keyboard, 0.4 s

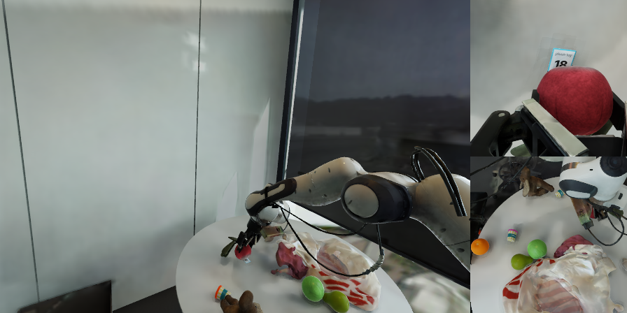R 80 561 818, -33 94 1, -71 -24 -66, 69. Camera 639, 1 14 99, 100 -7 0

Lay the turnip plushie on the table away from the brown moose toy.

> a3 f14 w9 x40
